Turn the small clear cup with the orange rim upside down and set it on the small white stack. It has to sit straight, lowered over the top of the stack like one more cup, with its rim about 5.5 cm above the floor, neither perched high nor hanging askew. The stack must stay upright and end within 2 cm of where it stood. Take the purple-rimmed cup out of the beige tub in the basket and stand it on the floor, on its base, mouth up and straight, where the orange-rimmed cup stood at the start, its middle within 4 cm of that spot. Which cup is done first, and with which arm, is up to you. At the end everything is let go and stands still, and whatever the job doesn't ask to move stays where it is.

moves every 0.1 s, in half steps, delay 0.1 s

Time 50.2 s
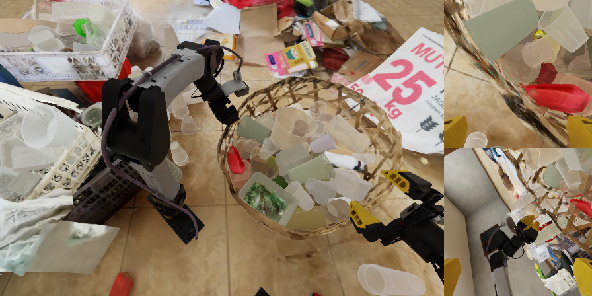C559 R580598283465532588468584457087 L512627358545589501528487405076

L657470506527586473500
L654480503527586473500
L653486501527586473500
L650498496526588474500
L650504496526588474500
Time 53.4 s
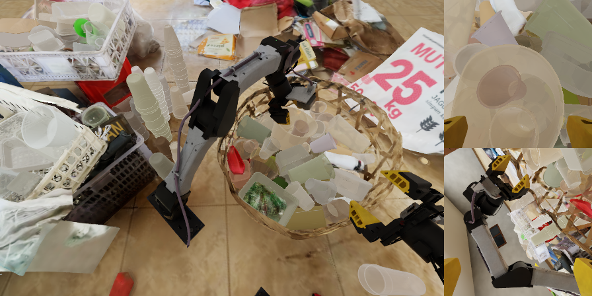C559 R580598283465532588468584457087 L564629360555579473439516423076

hold
L514520495496492505460
L527538490493484510460
L537560483488478518470
L532578480483476524487
L516576488486478525494
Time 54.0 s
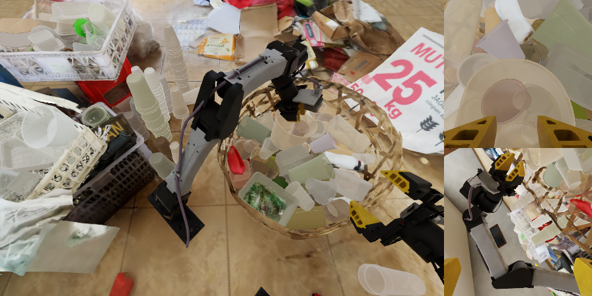C559 R580598283465532588468584457087 L570631357556579474441515421027

L508570494487482524500
L503558498492486520500
L506552498494490516500
L507538500498492514500
L508526504500494510500
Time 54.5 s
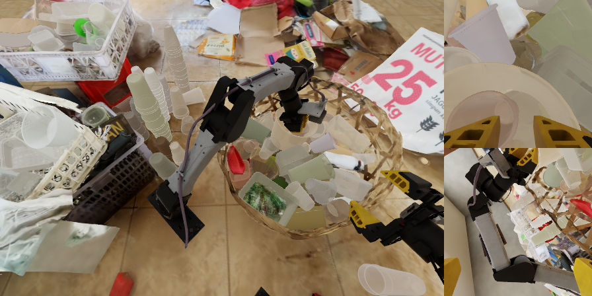C559 R580598283465532588468584457087 L574643354549582470445502417024

L505518507501494509500
L502518506501494509500
L502520503501494509500
L502522503500496510500
L501524502500496510500
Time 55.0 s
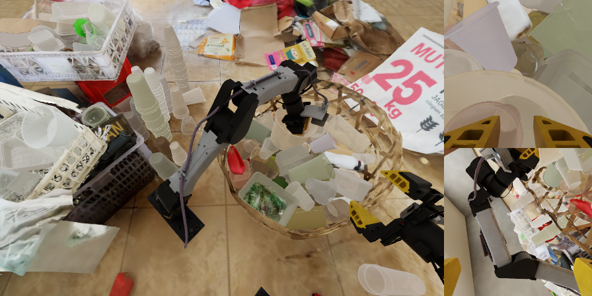C559 R580598283465532588468584457087 L576646353547583469445500416024

L501520504501496509500
L496514505503494508500
L496508508502494506500
L493508505502494506500
L493508505502496506500
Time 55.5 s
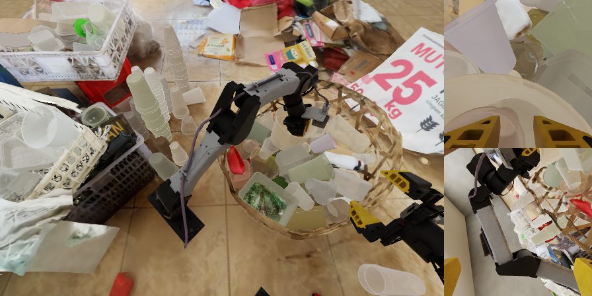C559 R580598283465532588468584457087 L577647353546583469445499416024

L493508505502496506500
L493508505502496506500
L493508505502496506500
L493508505502496506500
L493508505502496506500
L493508505502496506500
L493508505502496506500
L495506503
L497504502
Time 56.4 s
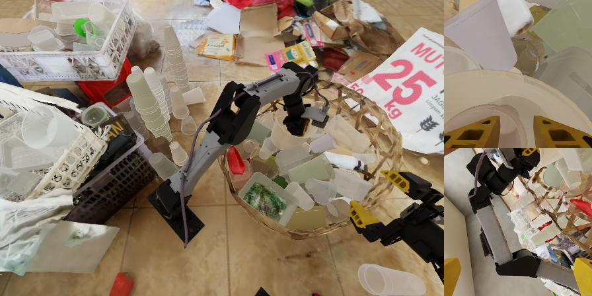C559 R580598283465532588468584457087 L576648353545584470446499416024

hold
hold
L500502500500500500495
L500502500500500500495
L500502500500500500494
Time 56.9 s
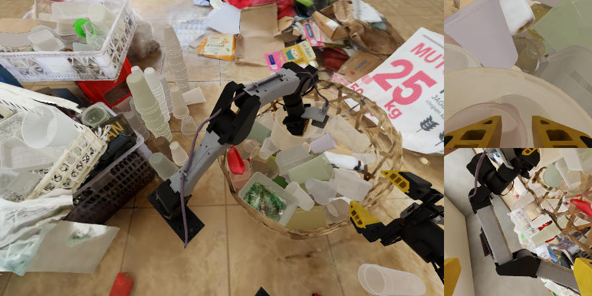C559 R580598283465532588468584457087 L576648354545584471447499415020

L499502498500500500494
L497502500500500500494
L497502500498500501494
L499502498498500501495
L500502500500500500495
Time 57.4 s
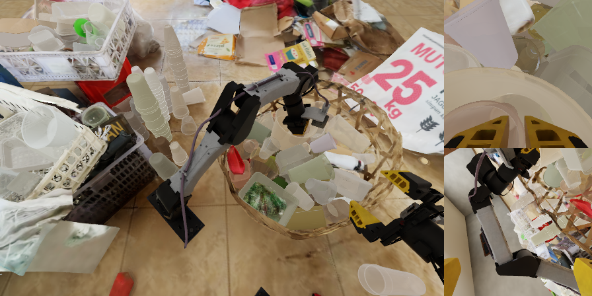C559 R580598283465532588468584457087 L576648354545584471447499415009

L501502502500500500495
L500502500500500500495
L500502500500500500495
L498502501500500500495
L497502500500500500507
hold
L498494497
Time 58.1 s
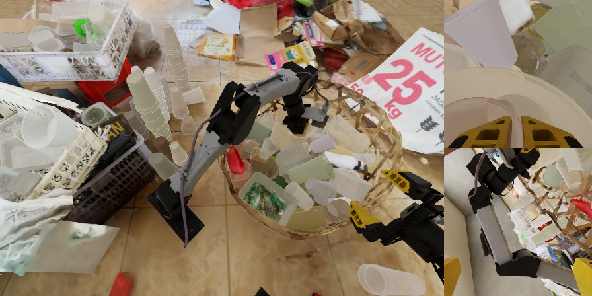C559 R580598283465532588468584457087 L576648354545584470447499415006

L497484495
L493464493
L494442492503500498500
L497414495509500489500
L495388493514500485500
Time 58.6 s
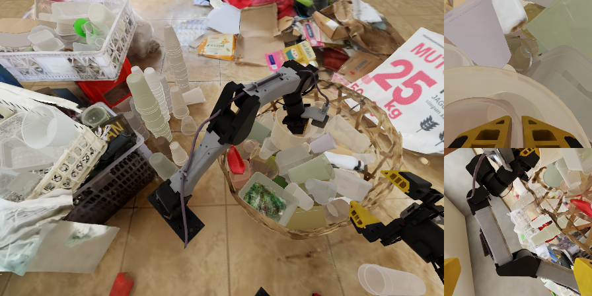C559 R580598283465532588468584457087 L575646352543585469447496415006

L489354488519500479500
L488330487523500474500
L482324478527502469500
L475336471525502470500
L442370487516492481500
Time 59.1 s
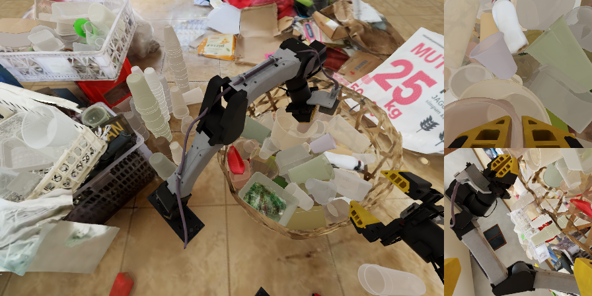C559 R580598283465532588468584457087 L573619350554582479447514416006

L413396508509484491500
L377438531503476498500
L347468551501468502500
L335486554503466500500
L337488550504468499500
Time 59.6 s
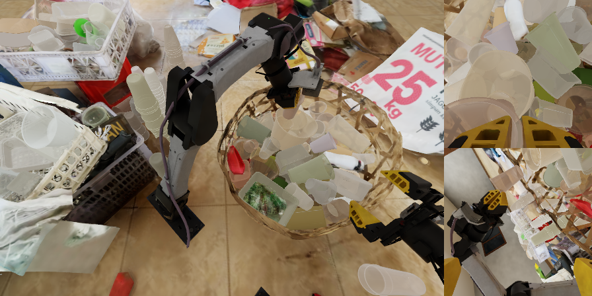C559 R580598283465532588468584457087 L553609354557581487460514410006

L338490545506472498500
L339492544507474500500
L341494540507474500500
L344496536504476499500
L344498533504476499500
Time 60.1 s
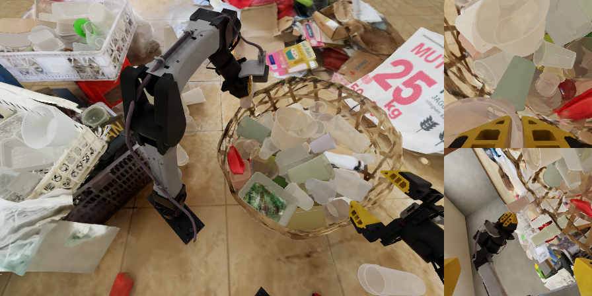C559 R580598283465532588468584457087 L515611367555584502486512402006

L347500533506476498500
L358524528507476500500
L367544524507474500500
L400584515504478499500
L425612509504482499500
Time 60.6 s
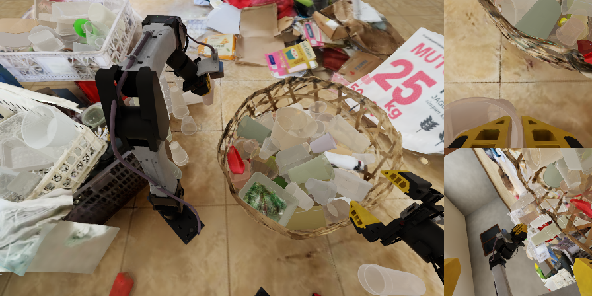C559 R580598283465532588468584457087 L487619376551585514507512401006

L461634494502486499500
L481642484500486500500
L490648480496484501500
L492652479493482500500
L492662479487480499500
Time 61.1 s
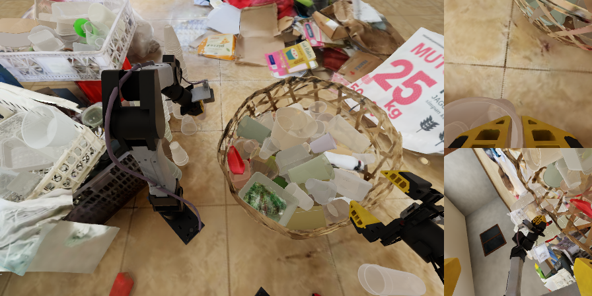C559 R580598283465532588468584457087 L480651379549583525517519403006

L491672474484480499500
L493660473486480500500
L495646472486482500500
L496616473488484501500
L497594475490488500500
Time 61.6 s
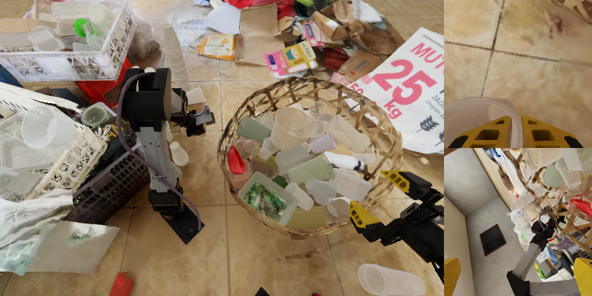C559 R580598283465532588468584457087 L479680378546584527526516405006

L498556477490492500500
L499528478493494500500
L500508486
L500504486
L500504486
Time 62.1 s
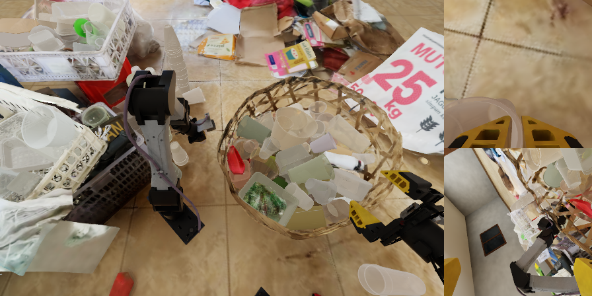C559 R580598283465532588468584457087 L479689377545585526530513406006

L500504486
L500504486
L500504486
L499502488
L499498496
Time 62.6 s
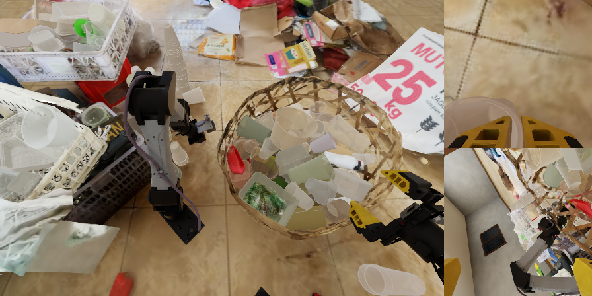C559 R580598283465532588468584457087 L479690375545586525531511406006

hold
L500496503
L500496503
L500494503
L500494503
L500496503
L500494503
L500494503
L500496503
L500496503
L500494503
L500494503
L500496503
L500494503
L500496503
L498500501
L496506501500500500500
L496510498
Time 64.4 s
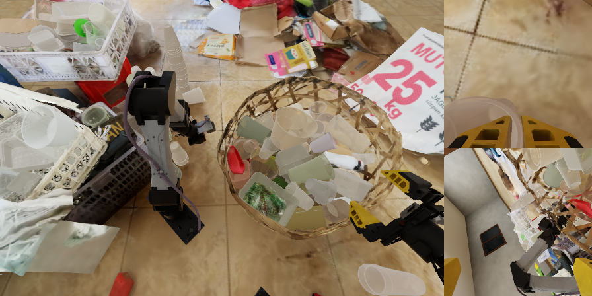C559 R580598283465532588468584457087 L479690375545586525531512406006

L493514497496500501500
L492520496
L490520497
L491518501496500501500
L492518503
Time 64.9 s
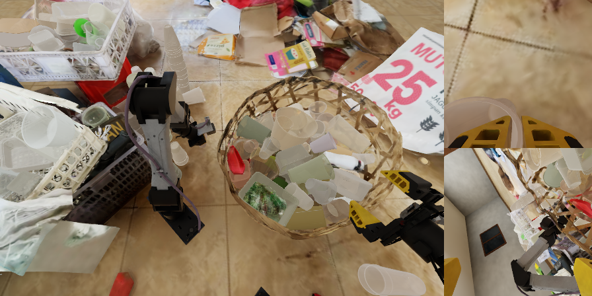C559 R580598283465532588468584457087 L479693373545586523531509405006

L493514507
L493516510
L500500500
L500500500
hold
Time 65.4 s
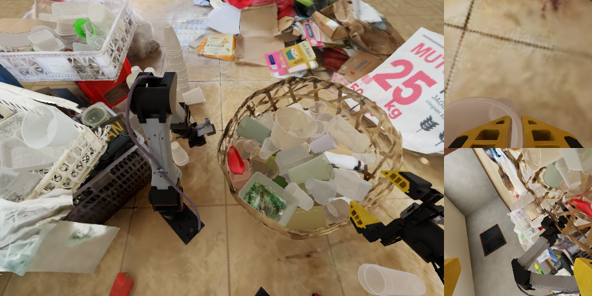C559 R580598283465532588468584457087 L479694373545586523531509405006

L494500499
L496500501500500500518
L496500501500500500518
L496500501500500500510
L496500498
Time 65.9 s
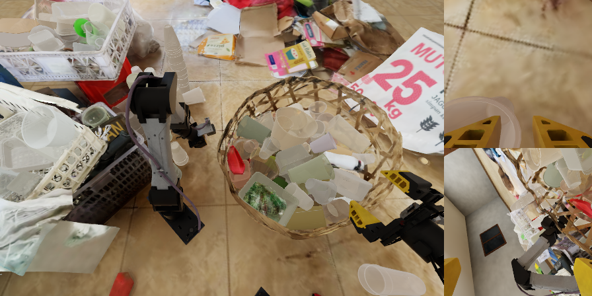C559 R580598283465532588468584457087 L479694373545586523531509405023

L496500501
hold
L490484497
L487466495
L484426494
L477388502507500500500
L480364517513500501500
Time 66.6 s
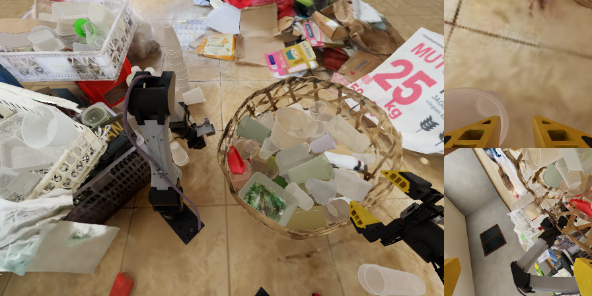C559 R580598283465532588468584457087 L478689370545587518531503405023

L487362519513502501500
L493374525513502501500
L493382535517502500500
L493416532517502500500
L494448529514502500500
